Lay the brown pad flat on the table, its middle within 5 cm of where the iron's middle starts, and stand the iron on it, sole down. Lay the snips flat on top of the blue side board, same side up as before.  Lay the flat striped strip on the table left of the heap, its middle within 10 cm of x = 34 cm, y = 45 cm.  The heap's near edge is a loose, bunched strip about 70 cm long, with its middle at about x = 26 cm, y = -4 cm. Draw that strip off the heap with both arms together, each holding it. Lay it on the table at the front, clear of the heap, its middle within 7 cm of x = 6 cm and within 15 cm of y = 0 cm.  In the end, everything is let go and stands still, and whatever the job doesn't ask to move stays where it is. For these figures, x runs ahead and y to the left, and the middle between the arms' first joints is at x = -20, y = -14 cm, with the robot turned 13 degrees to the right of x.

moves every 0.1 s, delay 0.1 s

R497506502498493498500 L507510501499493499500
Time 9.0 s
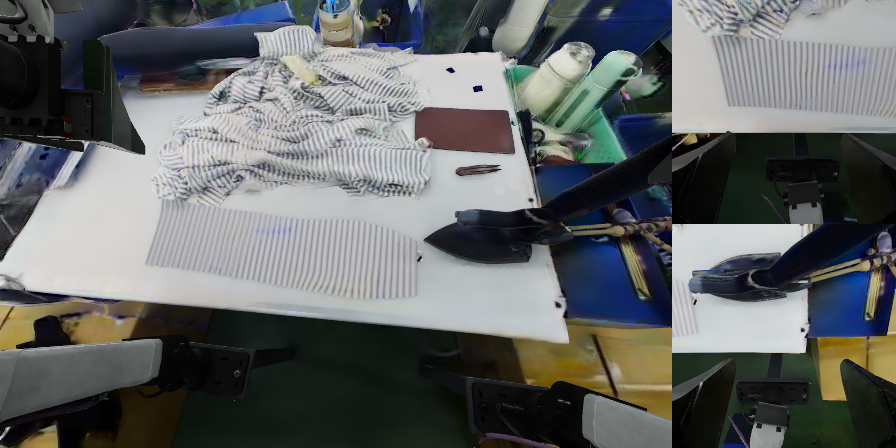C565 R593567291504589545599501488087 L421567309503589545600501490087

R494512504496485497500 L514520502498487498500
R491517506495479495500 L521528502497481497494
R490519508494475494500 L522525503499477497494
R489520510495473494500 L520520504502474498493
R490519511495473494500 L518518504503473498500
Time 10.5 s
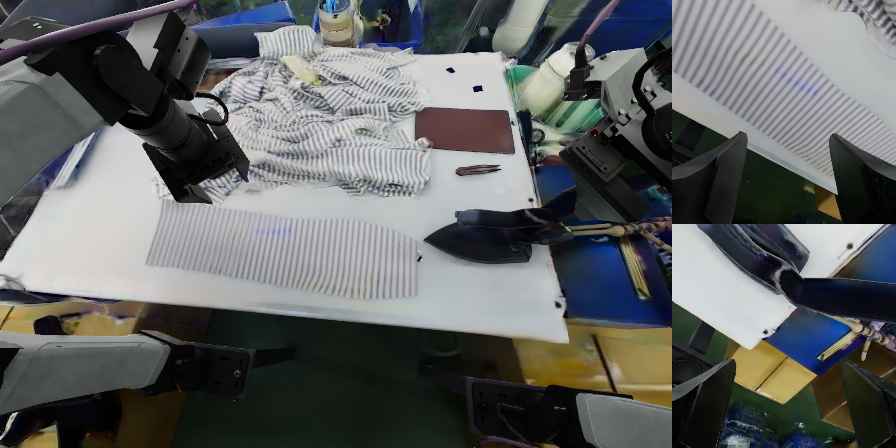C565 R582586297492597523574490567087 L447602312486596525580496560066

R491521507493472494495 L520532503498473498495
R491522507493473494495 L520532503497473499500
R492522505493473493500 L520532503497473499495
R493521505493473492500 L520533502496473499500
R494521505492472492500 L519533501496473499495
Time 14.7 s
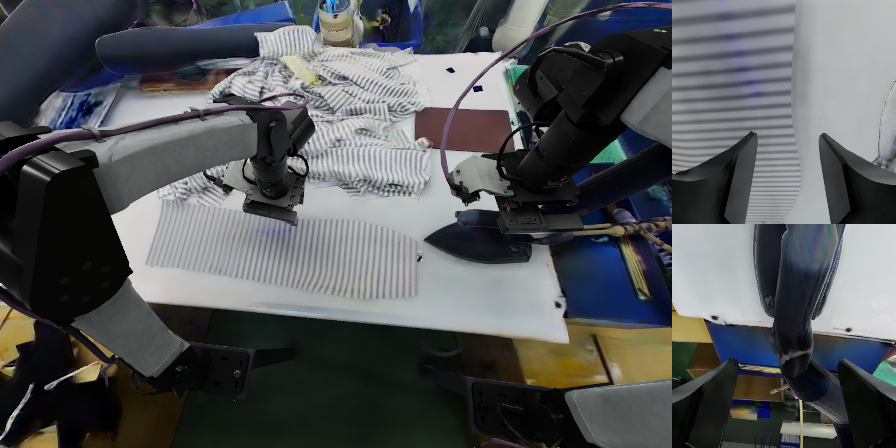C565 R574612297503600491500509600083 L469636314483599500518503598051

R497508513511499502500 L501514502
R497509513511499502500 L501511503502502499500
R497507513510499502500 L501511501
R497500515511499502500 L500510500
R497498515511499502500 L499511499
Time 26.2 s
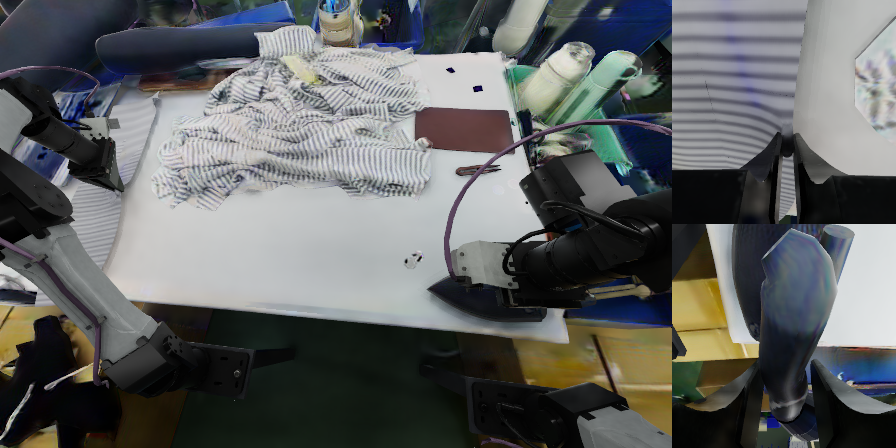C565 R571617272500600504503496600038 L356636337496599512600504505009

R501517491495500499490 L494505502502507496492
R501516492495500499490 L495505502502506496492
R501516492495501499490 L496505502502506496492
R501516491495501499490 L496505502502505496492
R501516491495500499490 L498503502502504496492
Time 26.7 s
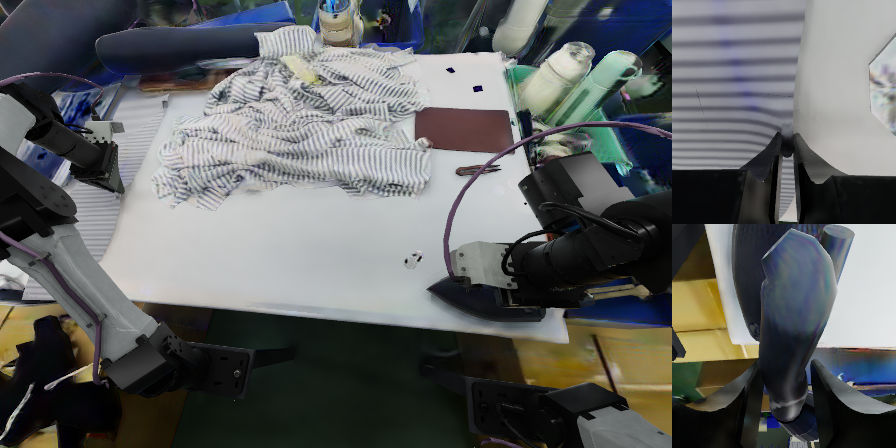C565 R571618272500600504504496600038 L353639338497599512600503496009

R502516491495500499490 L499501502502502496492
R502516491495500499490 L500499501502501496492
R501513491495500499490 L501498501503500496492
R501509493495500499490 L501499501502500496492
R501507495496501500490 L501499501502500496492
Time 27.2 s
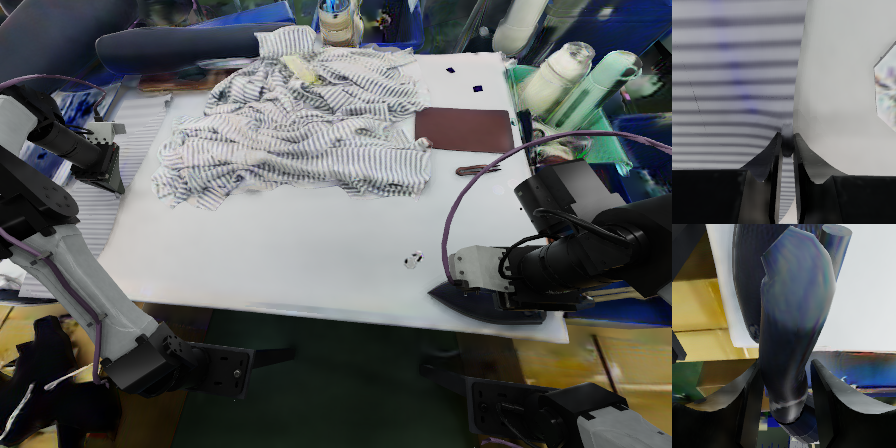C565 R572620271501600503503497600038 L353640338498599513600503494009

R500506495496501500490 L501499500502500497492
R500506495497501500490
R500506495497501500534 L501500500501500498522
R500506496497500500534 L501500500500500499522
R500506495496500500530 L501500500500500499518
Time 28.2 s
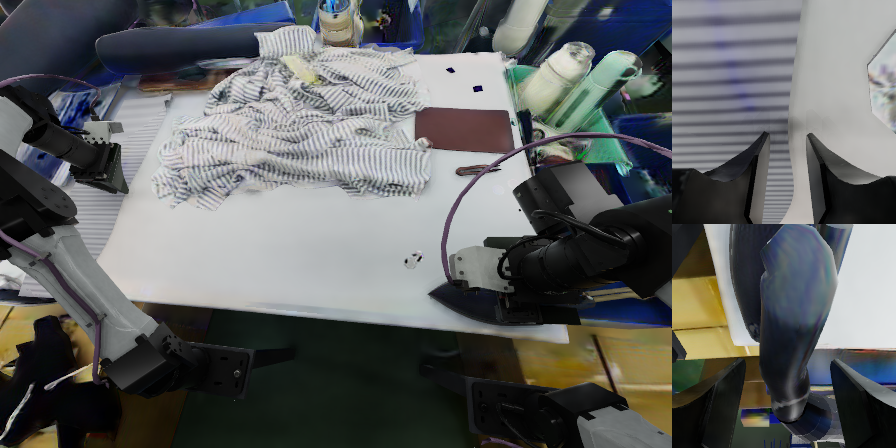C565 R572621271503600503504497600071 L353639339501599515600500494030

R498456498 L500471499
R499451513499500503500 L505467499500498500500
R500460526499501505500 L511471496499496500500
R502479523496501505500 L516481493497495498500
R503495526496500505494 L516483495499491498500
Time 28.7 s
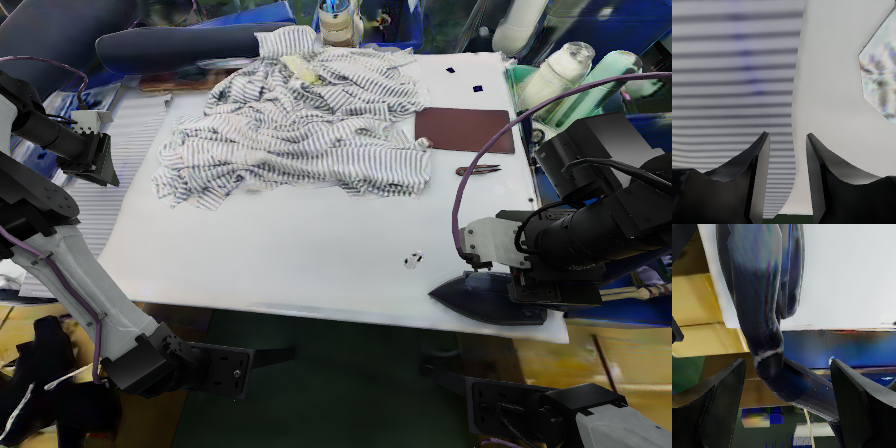C565 R573608279501600503507497600071 L353632339502599515600499495030

R501502532498499507494 L513482498501489500500
R500506539500499508500 L512482501502487500500
R498504533502499507500 L510480503503489501500
R497504539505498507500 L509475506505489503506
R498504545507499507500 L510475506505488503506
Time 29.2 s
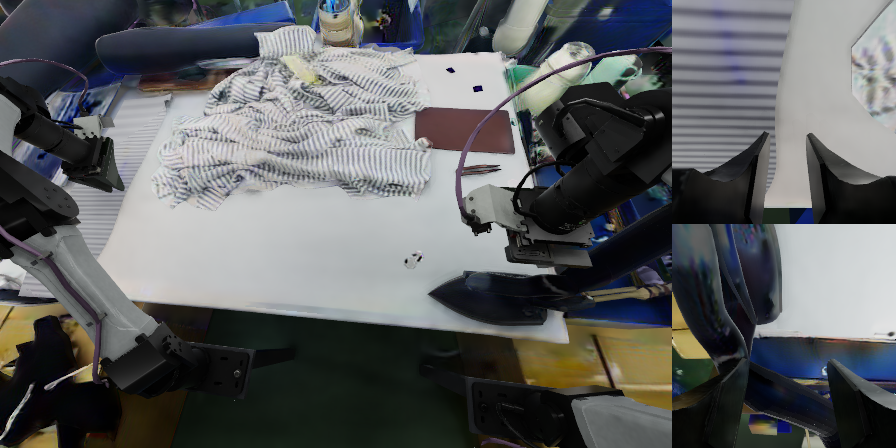C565 R574612287496600496509505599065 L356634336504599511600495506031

R499508554507500508500 L511474507506487503500
R499506543506500506500 L508474510507489504500
R498506543507499506493 L508475510507489504500
R498505545507499507493 L509476510507488504500
R499507552507500508495 L511477509507487504500
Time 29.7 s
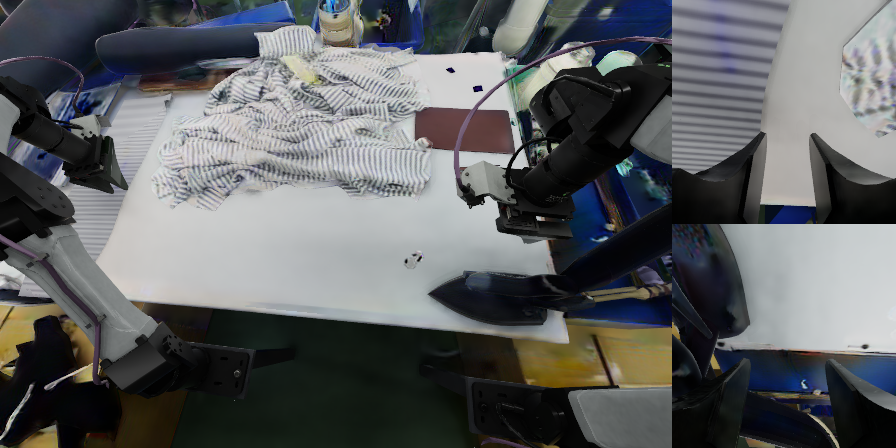C565 R574616301490599497510504599059 L359633335504599511598494519035

R501510555506501508500 L512477510507486504505
R500511555506501508500 L512476511507485505505
R499509552506500508500 L510476512507485505500
R499509552506500508494 L510477511507484505500
R500509551506500508494 L510478510507484505500
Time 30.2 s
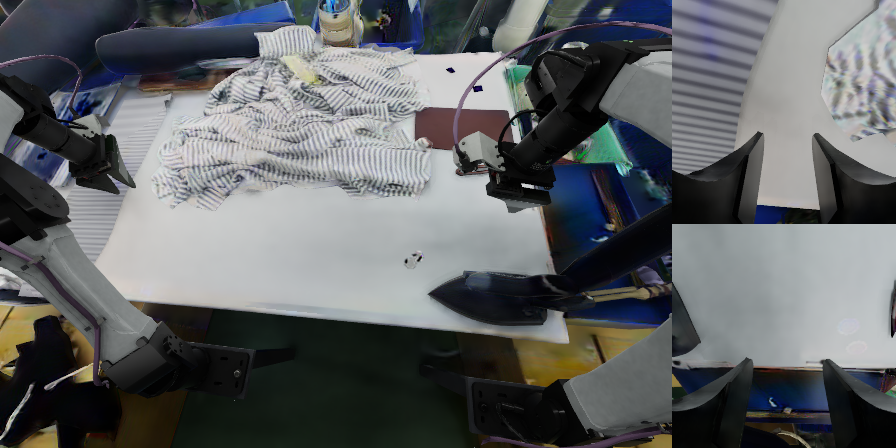C565 R575622317484599499513504599057 L363632336504599512595492532040

R500509545505500507500 L509478508507485505500
R500510543504501508500 L510478509507484505505
R499510541503501508500 L510478510507483505505
R499508534502500507500 L509479510507485506500
R499507526500500507495 L509479510507485506500
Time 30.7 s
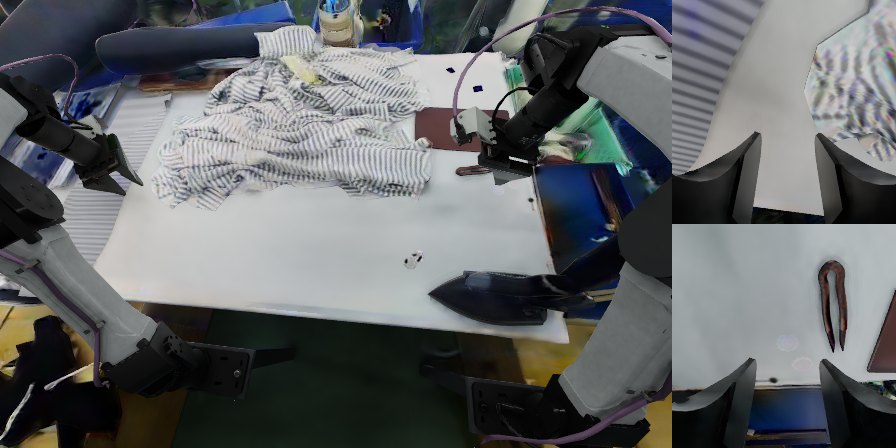C565 R577628337477597506516498599053 L368632336504599513587490548044

R498506519499500506495 L508479509507486506500
R498505518499500506500 L506479509507486506500
R498505513498500505500 L504479509506488506500
R498505509498500505500 L504479509506489506506
R498504506498500505500 L504480509506490506506
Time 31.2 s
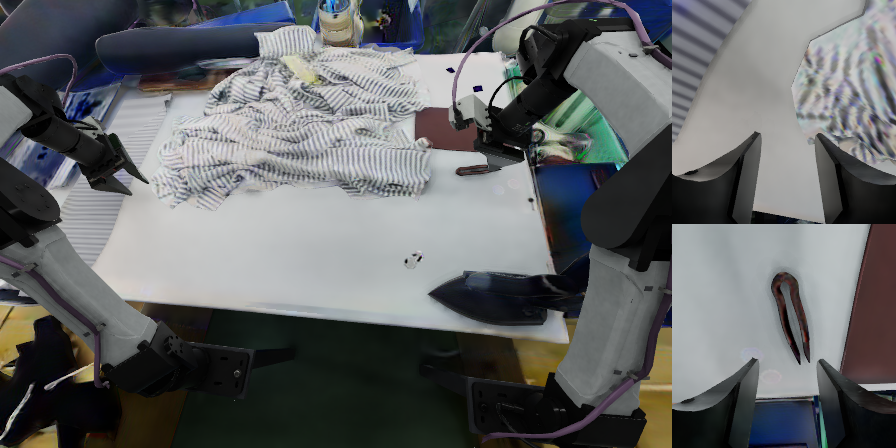C565 R577630345474596507516498599048 L371632336502599514580490559046

R499504505498500505500 L505480507506491506500
R499503507499500504500 L504479507506492506500
R499504507499500504500 L504479508506492506500
R498504506499500504500 L503479508506492506500
R498504504498499504500 L503480507506493506500
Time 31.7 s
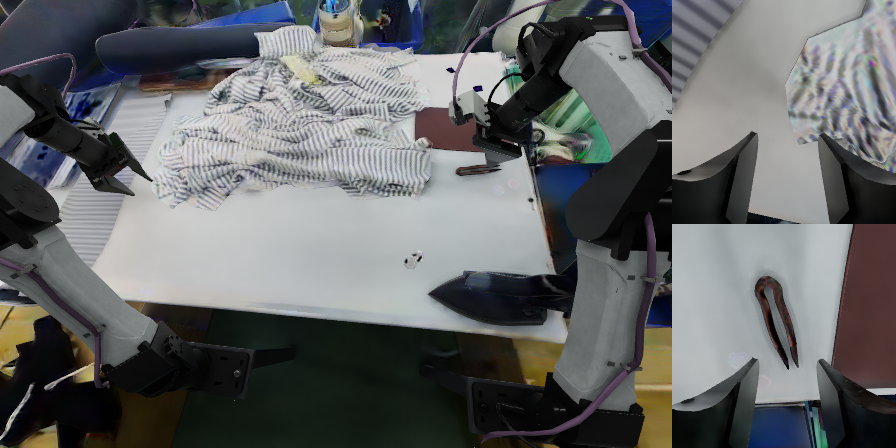C565 R577631348473596507517498599048 L373632336501599514575490565050

R498503501498499504500 L502480507506495506500
R499502499498500504500 L501480507506496507500
R499502497498500503500 L500480507506497507500
R498501498499499503500 L500480507506497507500
R498501499499499503500 L500480507506498507500
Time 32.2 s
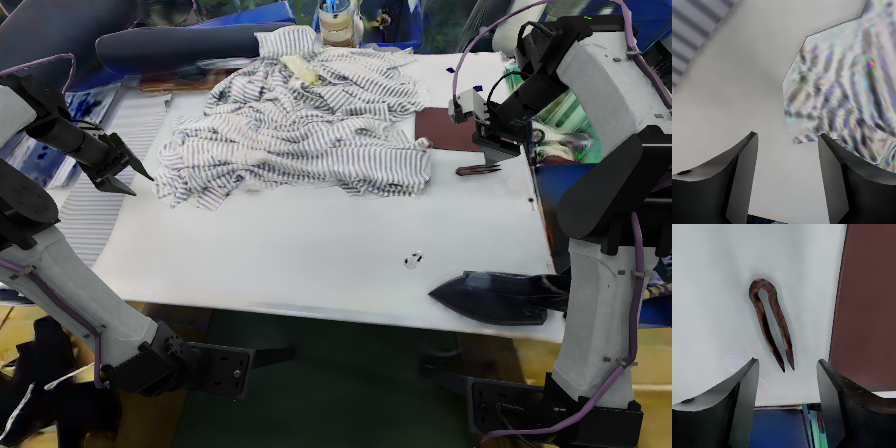C565 R577631349472596506517499598048 L374632336500599515573490568050

R499501499 L499481507505498506500
L498486505504499504500
L497494502
L498501500
L499502499
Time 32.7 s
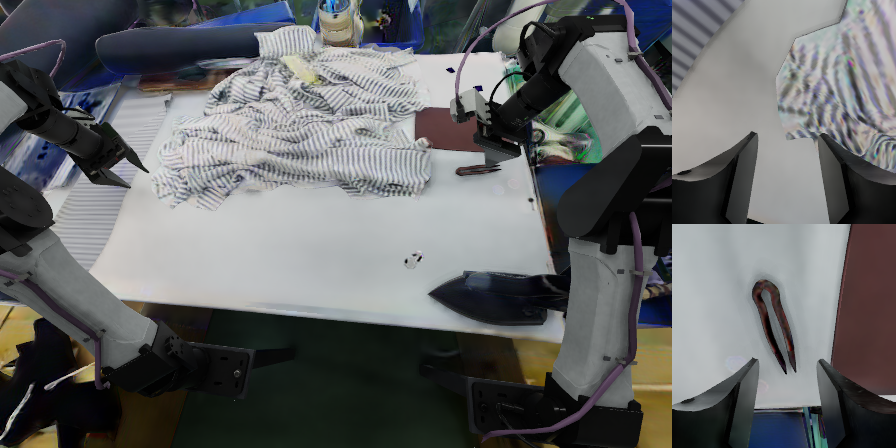C565 R577631348469595505517500599048 L374626338494598520573490568050

L500502499
L500502499
L500502499
L500502499
L500502499
L500502499
L500502499
L500502499
L501502499
L501502499
L501502499
L501502499
L501502500
L501502500
L501502499
R500501499500496495500 L500502499
R500501497499492490500 L500502499
R502502494499488485500 L500502499
R501502492498486482500
R501502490498485480500 L501502499
R503497492499484480500 L500502499
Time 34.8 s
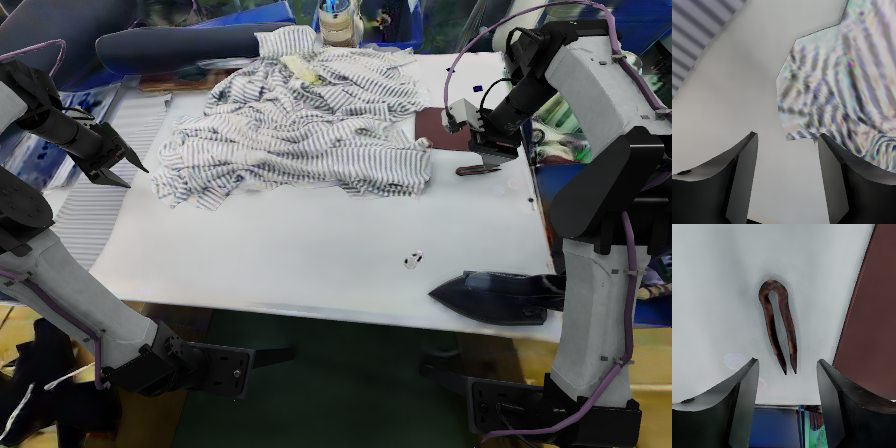C565 R575635346481598499505502600048 L374626338494598520572491568050

R506491496502489484500
R508483504506493489500
R509480506507496493500
R508476509508498494500
R506476509508499495500
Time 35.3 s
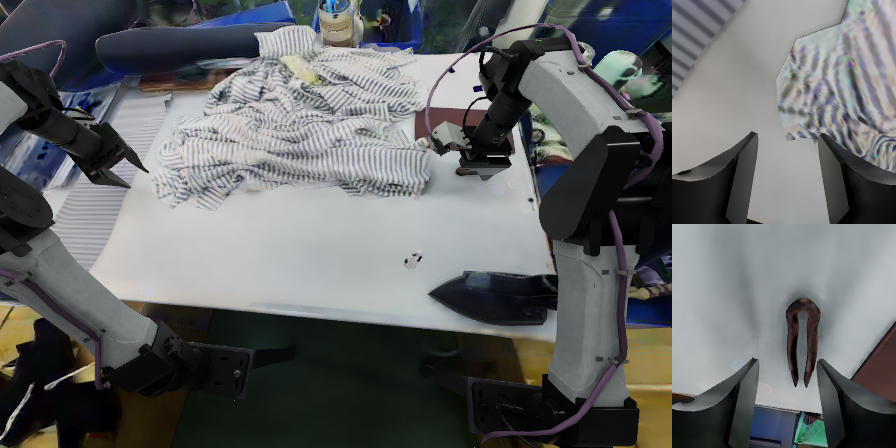C565 R576639343490599492496507600048 L374626338494598519572491568050

R505475508508499496500
R504477508508499497500
R502481506506499498500
R501490503503499499500
R499501501
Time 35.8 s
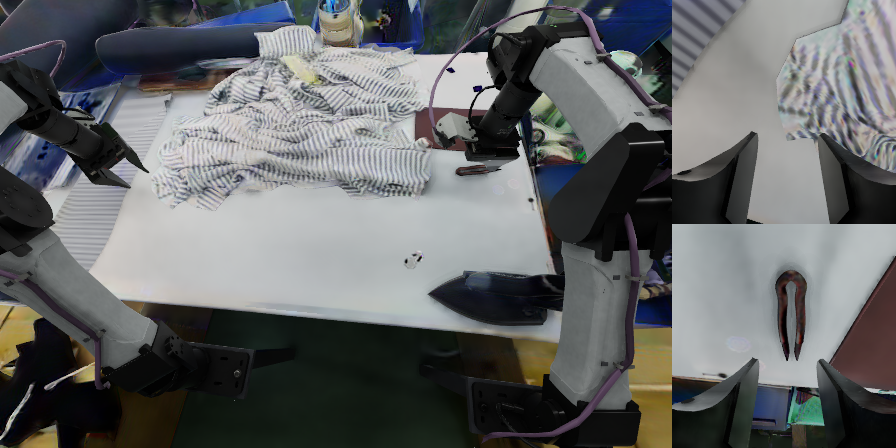C565 R577632345494600500495500600048 L374626338494598519572491568050

R499505500
R499505500
R499505500
R498505499
R499505500
R499505500
R499504500
R499504500
R499505499
R499506498
R499506498
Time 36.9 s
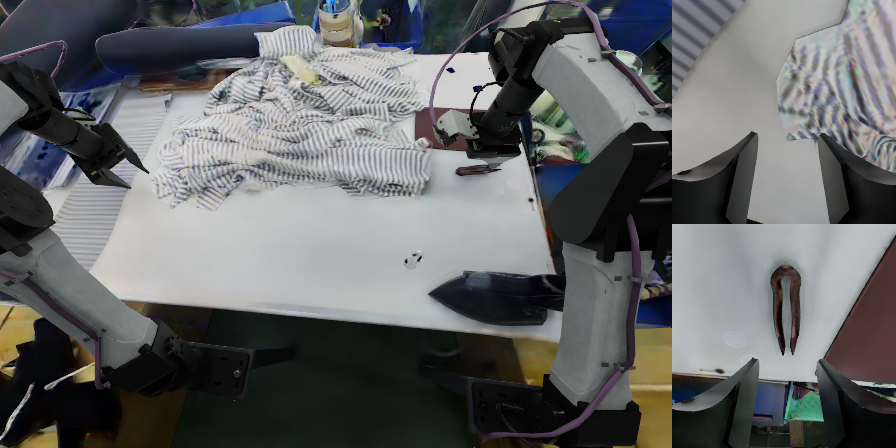C565 R577631346494600501494499600048 L374627338495598519573491568050

R500506498
R500504498
hold
hold
hold
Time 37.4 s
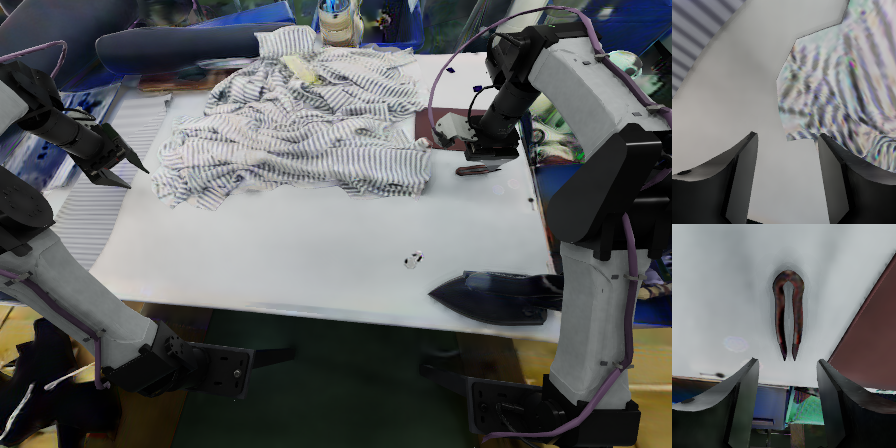C565 R577633346494600499494500600048 L374627338495598519573491568050

R500508500500498500500
R500515501500497500500
R500521501500496500500
R500519503501496500500
R500516505502497500500
R500513506503498500500
R500512505
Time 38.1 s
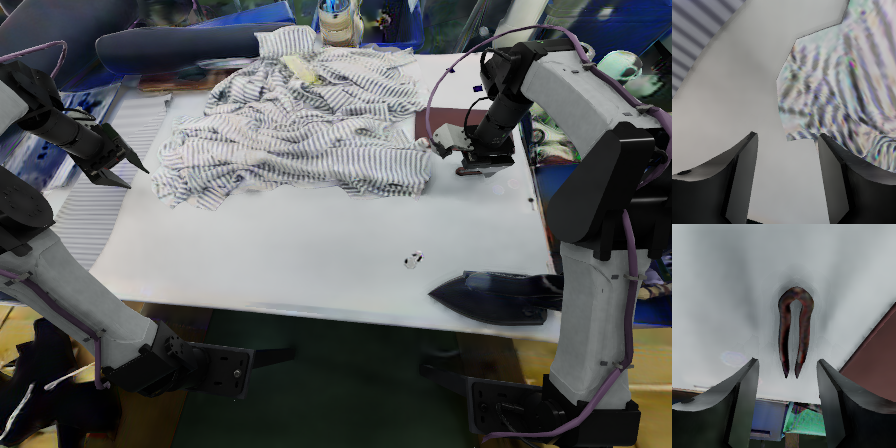C565 R577639345494600498490502600048 L374627338495598519573491568050

R500512503
R500511504
R500511503
R500509503
R500507502
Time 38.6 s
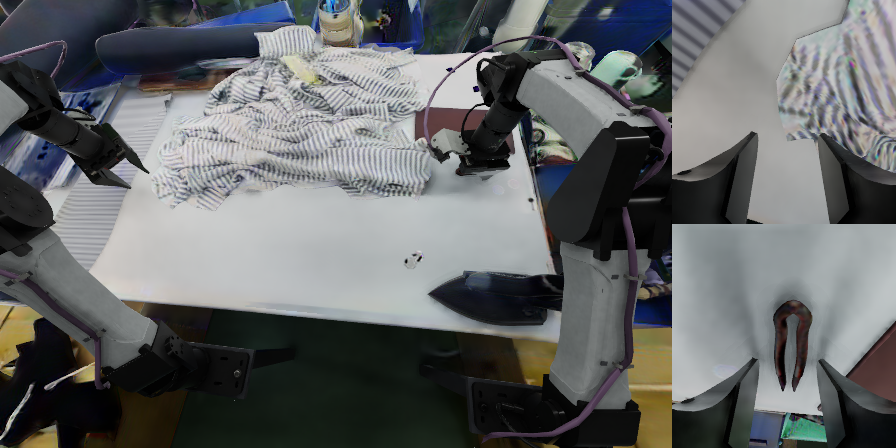C565 R577643345494600498490501599048 L374627338495598519573491568050

R500505502
R500504502
R500504502
R500504502
R500504502
R500504502
R500504501
R500504500500500500460
R500504500500500500460
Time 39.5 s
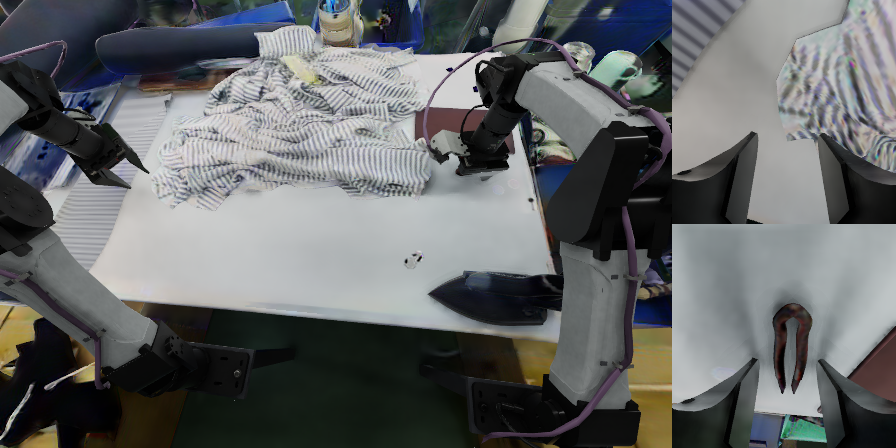C565 R577643347495600500490499599032 L374627338495598519573491568050

R500504497499500500469
R500503496499500500477
R500503496499500500477
R500503496498500500477
R500484496
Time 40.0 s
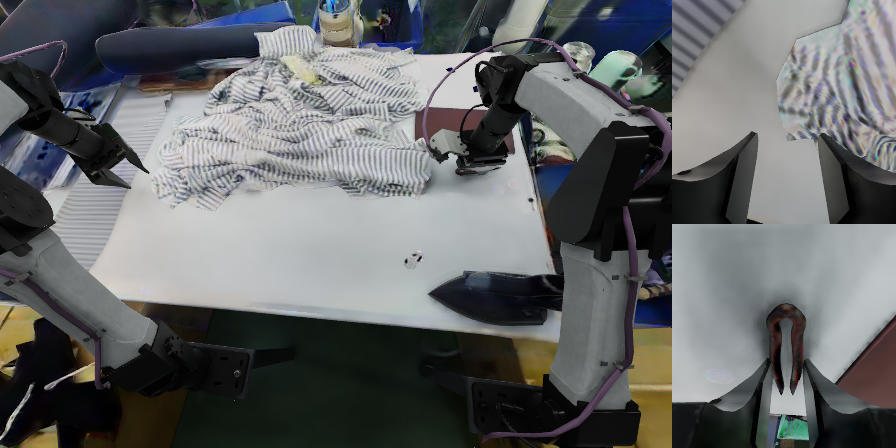C565 R577643347495600501490499599025 L374627338495598519573491568050

R500464496
R500465496
R500474494
R500490487495500500490
R500495486494500500490
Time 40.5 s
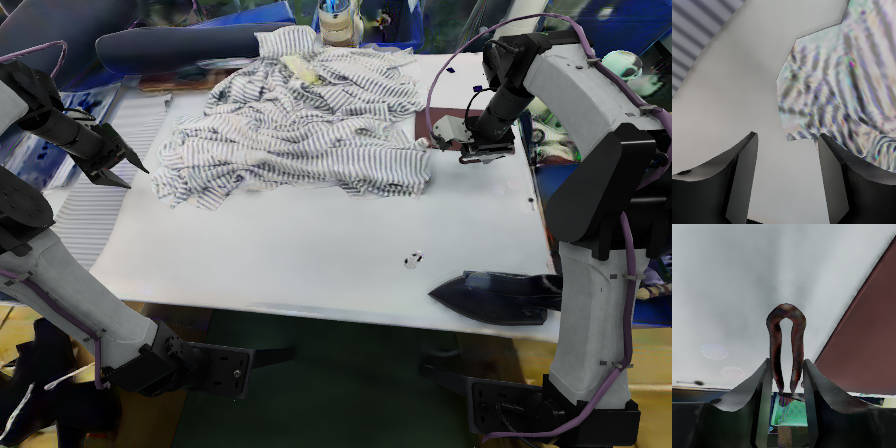C565 R577635349495600504490496599025 L374627338495598519573491568050

R500495489496500500490
R500495490496500500490
R500495492
R500495495
R500495498
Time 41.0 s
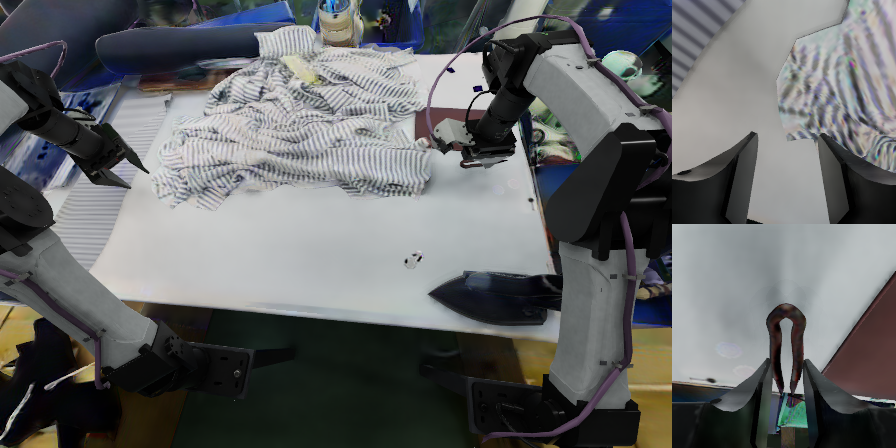C565 R577636346495600498490501599025 L374627338495598519573491568050

R500495501
R500496503
R500496503
R500497503
R500499502
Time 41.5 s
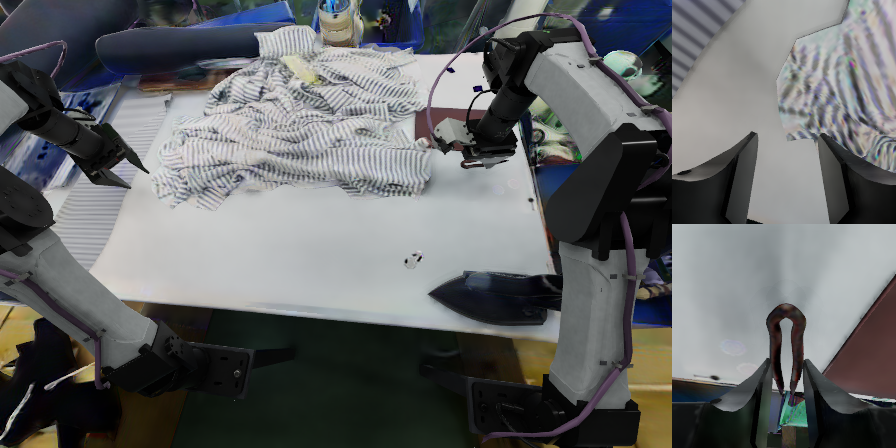C565 R577635346495600498490501599025 L374627338495598519573491568050

hold
hold
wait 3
R511500496500508500490
R523500491500516500490
R533500487500524500490
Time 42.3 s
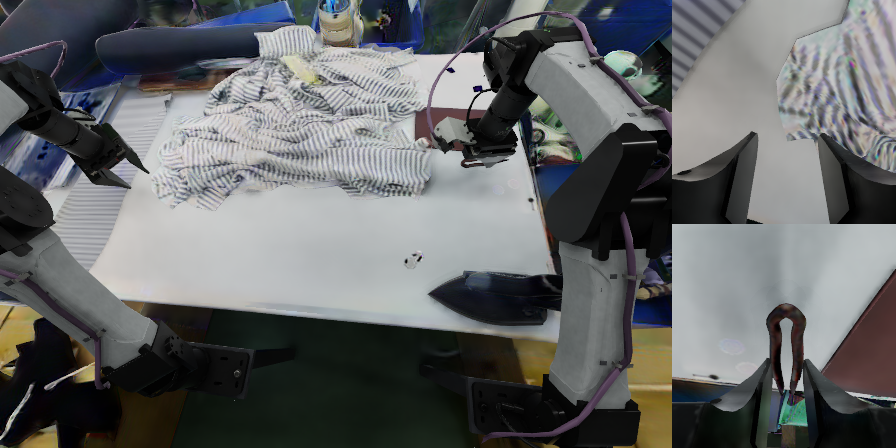C565 R577635345495600498492502600025 L374627338495598519573491568050

R540497486502529500490
R543489491506531499490
R540483494508531499490
R538483496508531499490
R537487495507531499490
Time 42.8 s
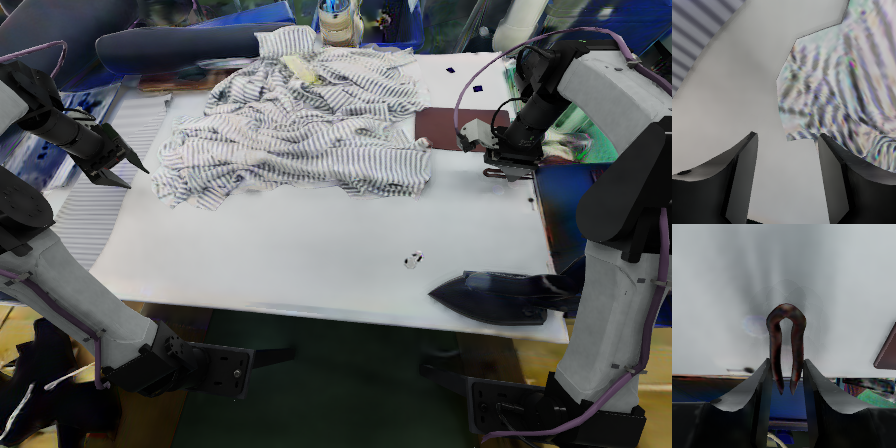C565 R593637338494600496525506597025 L374627338495598519573491568050

R537490492506532499490
R537492490505532499490
R537490491506532498490
R538488492506531498490
R538488492506531498490
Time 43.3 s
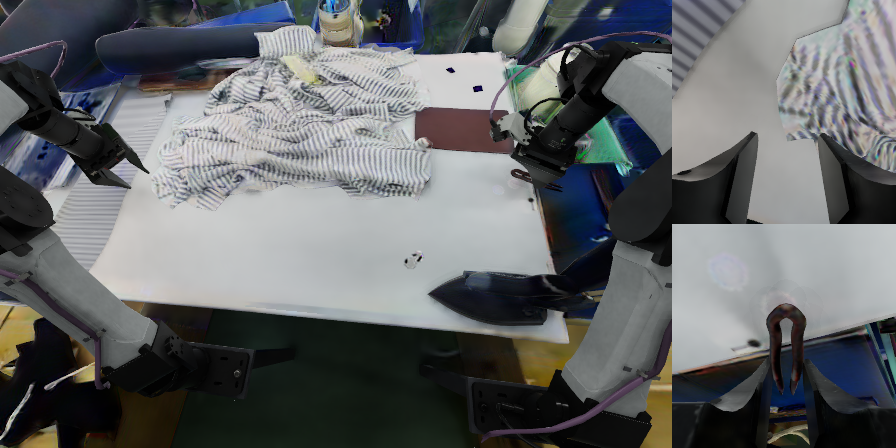C565 R607637333494600497557506582025 L374627338495598519573491568050

R539488492506531497490
R537489493506531497490
R534490494506531497490
R524490499506523497490
R519496502506517497490
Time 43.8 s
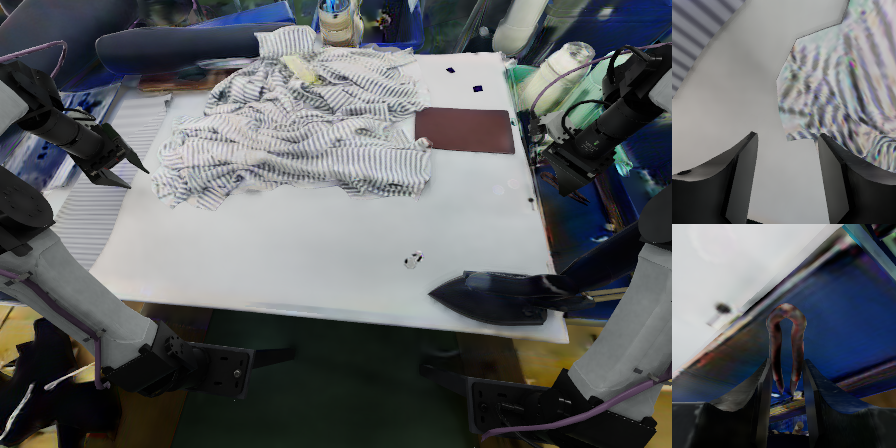C565 R619637327494600499581506558025 L374627338495598519573491568050

R516500504506512497490
R515503505506509497490
R511506504505507497490
R510508502504505498490
R509509502504505498490
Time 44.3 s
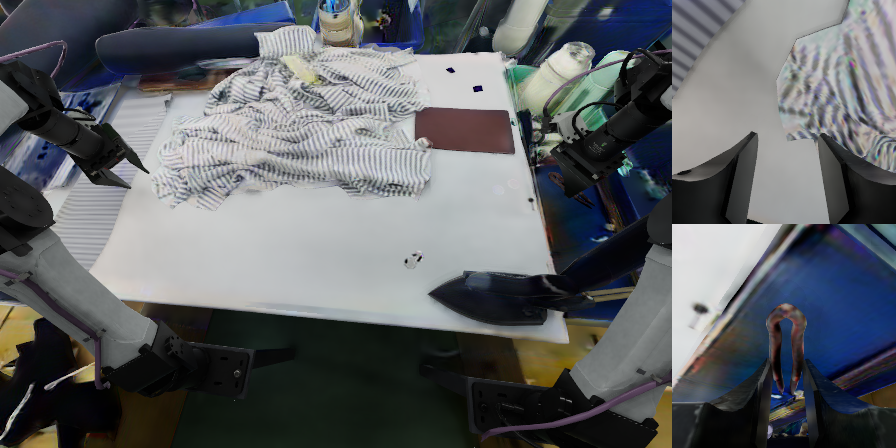C565 R621639327495600501585504552025 L374627338495598519573491568050

R508507504504504498490
R508507504504504498490
R508508504504504498490
R507509502503504498490
R507508502503504498490
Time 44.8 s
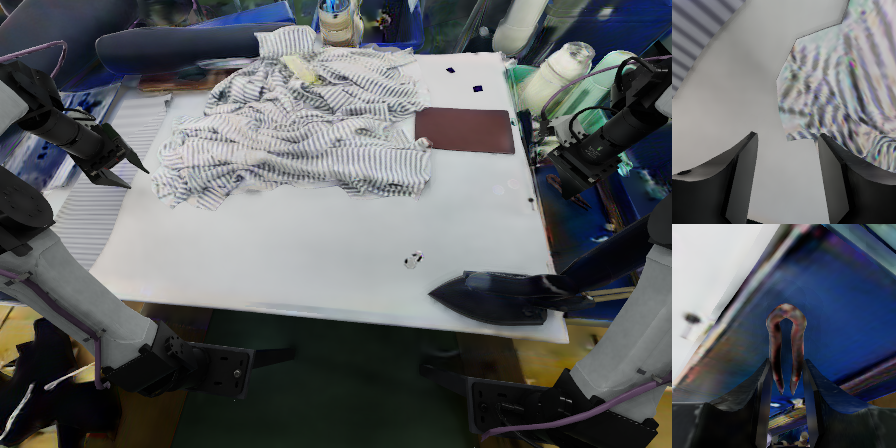C565 R621642328495600502585503552025 L374627338495598519573491568050

R507505502503504498490
R507503502503504498490
R507503501503504498490
R507502501502504498490
R507502501502504498490
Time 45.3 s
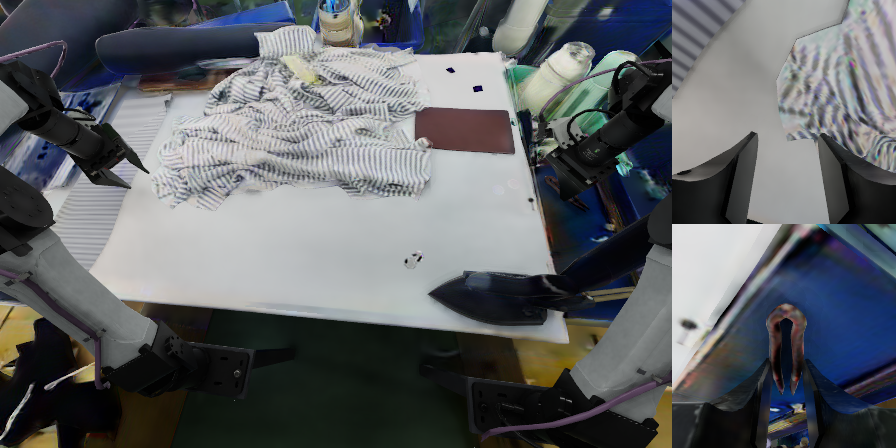C565 R621643328495600502585503552025 L374627338495598519573491568050

R507499502503504498490
R507500502502503498490
R506499501
R504499500
R502500500
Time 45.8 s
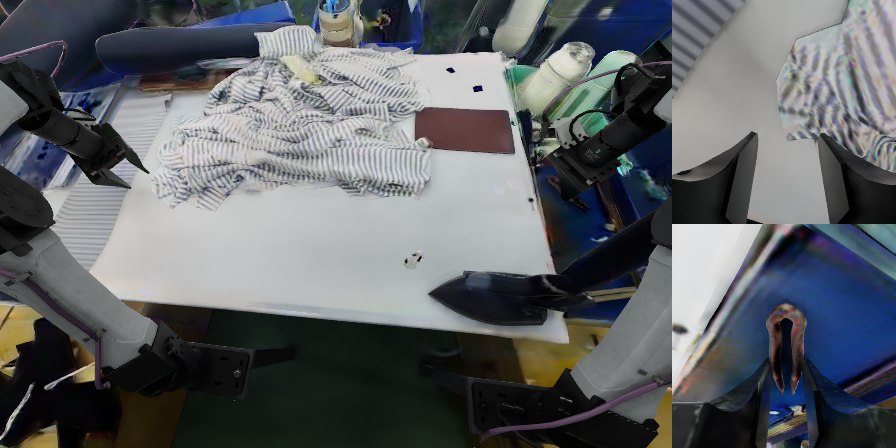C565 R623643328497600505587500549025 L374627338495598519573491568050

hold
R498499499
R498500499
R498499499
R498499499
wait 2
R499499499500499501519
R499500499500499501519
R499500499500500501517
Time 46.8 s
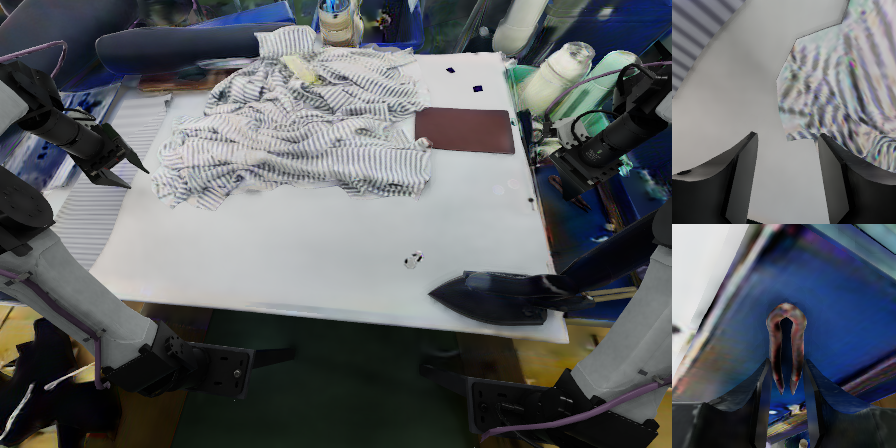C565 R624643328497600504587500548042 L374627338495598519573491568050

hold
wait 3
R498476501
R497452501
R481443507502504502500
R465445510503508503500
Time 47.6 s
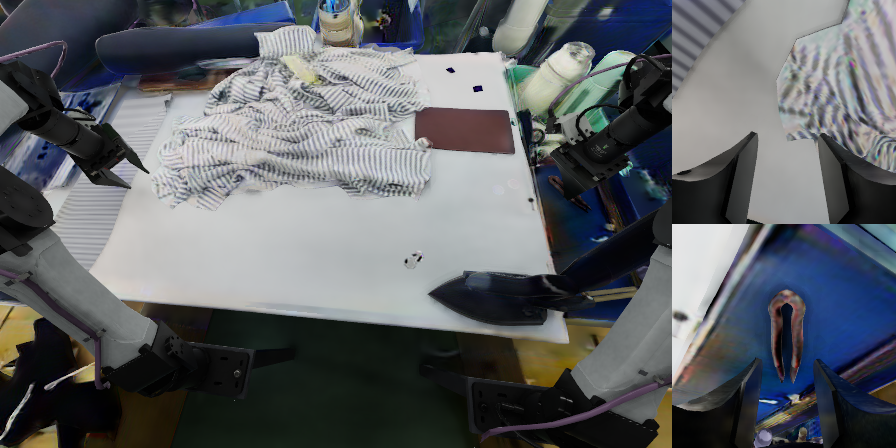C565 R624635330499600507588498548043 L374627338495598519573491568050

R450466507502512506500
R442481508502514508500
R443489511504516509500
R460493507503514508500
R463494513505515507500
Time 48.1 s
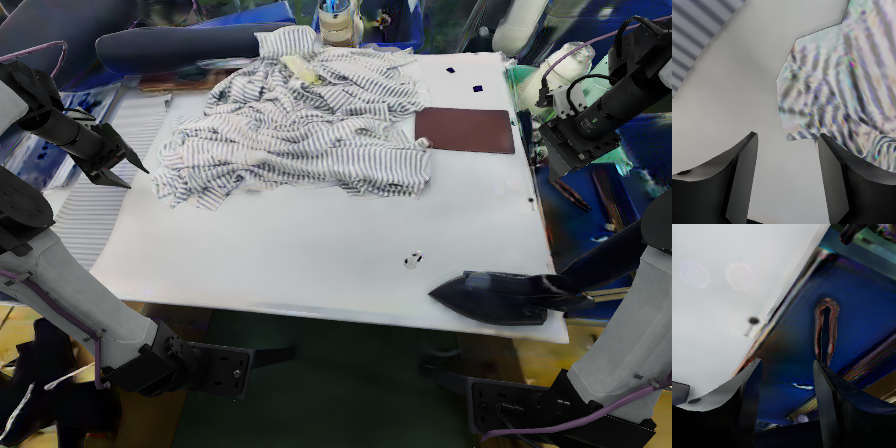C565 R606627332494600508593502537043 L374627338495598519573491568050

R461494519507516507500
R454494522509516507500
R459493521509513506500
R459492522509513506500
R459491524510515506500
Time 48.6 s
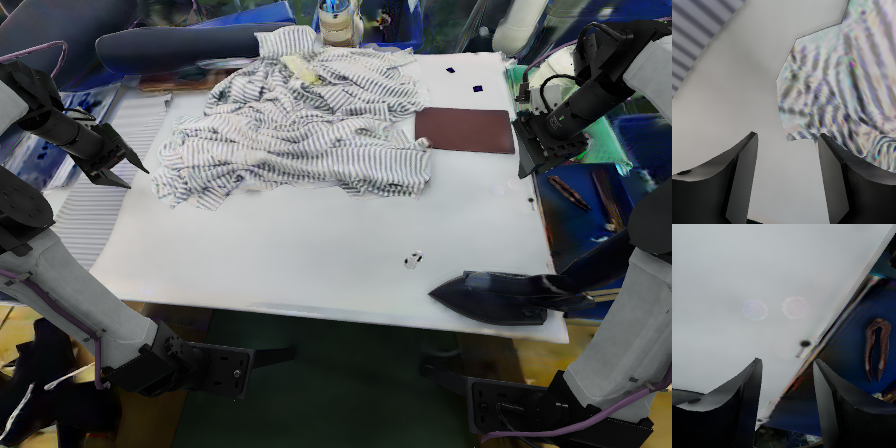C565 R593628335491599512597506523043 L374627338495598519573491568050

R455492525510516507500
R461492522509513506500
R460492523510513507500
R459492524510514507500
R454492525510516507500
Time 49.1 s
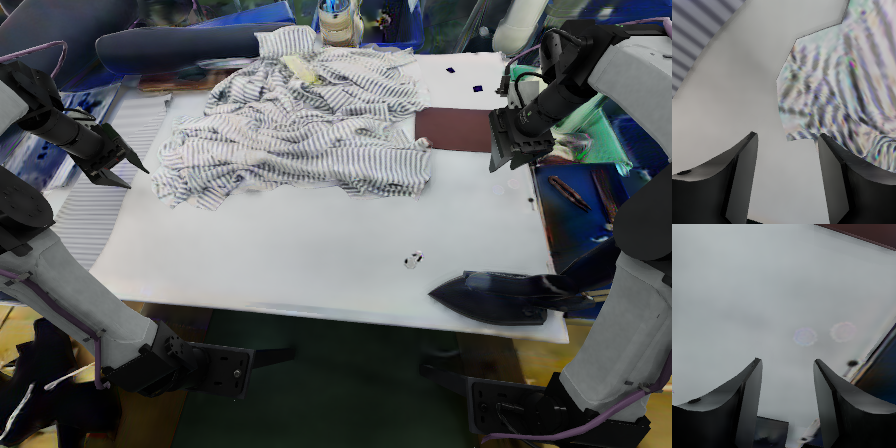C565 R580629339489598518599509509043 L374627338495598519573491568050

R461490524510513506500
R459490524510513507500
R460490524510514507500
R458490526511516507500
R463490524510513506500
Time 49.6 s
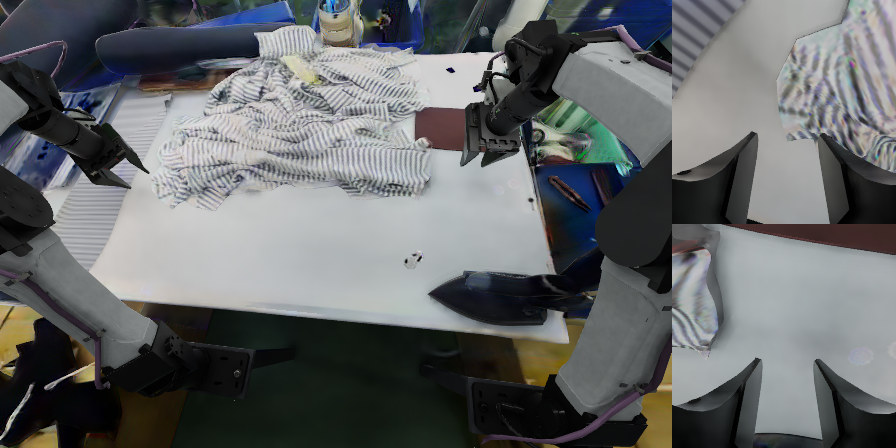C565 R565629344487596525599515495043 L374627338495598519573491568050

R466489523509512505500
R472489522509511504500
R476489522509511504500
R479490521509510503500
R482491520508508502500
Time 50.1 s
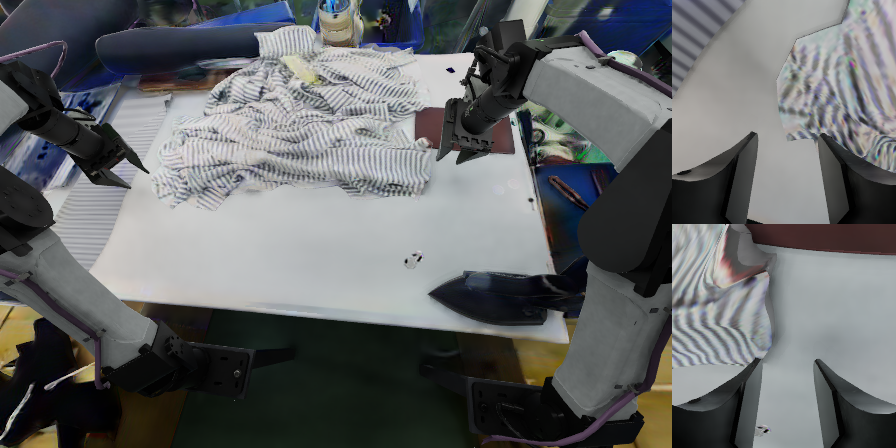C565 R554629347485594529597519486043 L374627338495598519573491568050

R485492518508507502500
R487492518507506501500
R488493517507506501500
R487493517507505501500
R487493518507505501500
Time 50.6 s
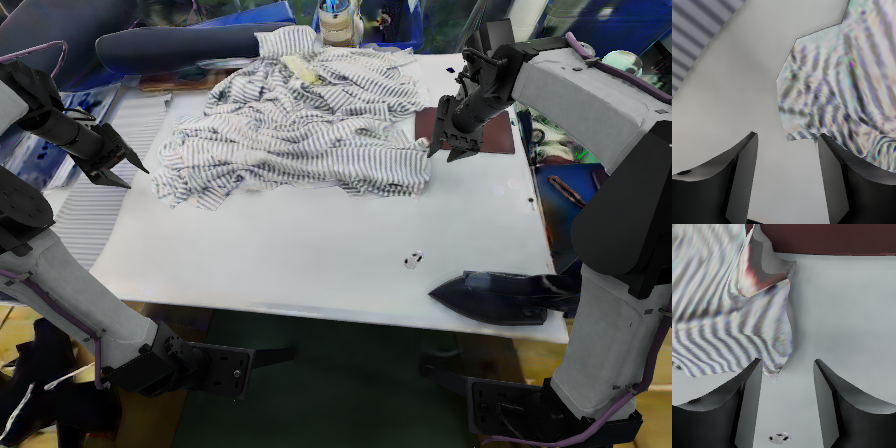C565 R550628348486594532596521480043 L374627338495598519573491568050

R489493517507504501500
R492494516507504501500
R494494516506503501500
R495494515506502501500
R496495514506502500500
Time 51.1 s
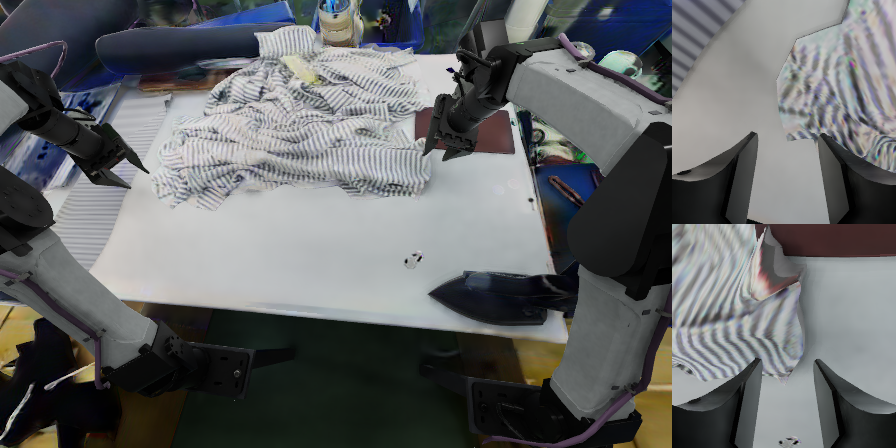C565 R548628349486593534595522478043 L374627338495598519573491568050

R496494514506502500500
R496495513505501500500
R496496510504500500500
R498497507
R500500504
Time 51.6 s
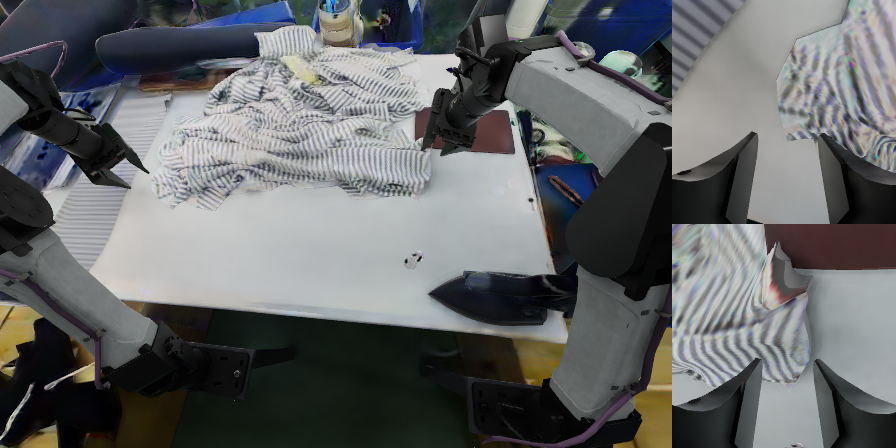C565 R547626352486591538595523478043 L374627338495598519573491568050

R500502501
R500503500
R501503499
R501504499
R500504499
R500504499
R501504499
R500504499
R500504499
R500503499
R500503499
R500503499
R500503499
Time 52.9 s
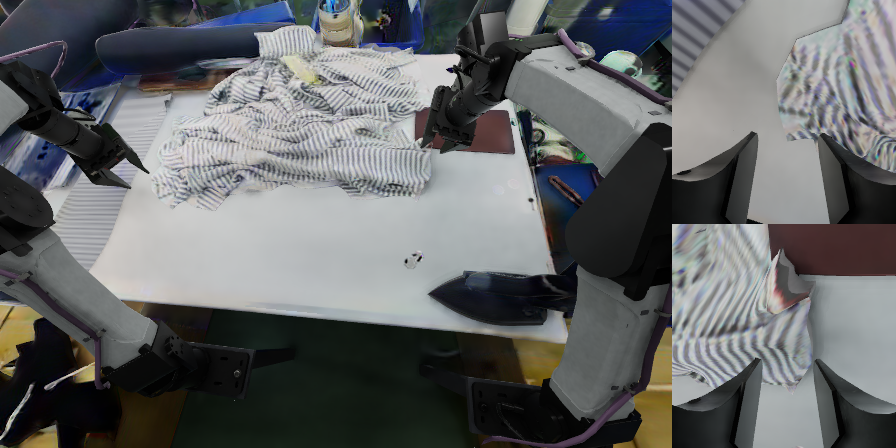C565 R547626353486591539595523479043 L374627338495598519573491568050

hold
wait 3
R502512503 L501511502
R504524506499499500500 L501521504
R504523506 L500521504
R504527504 L499526505500501500500
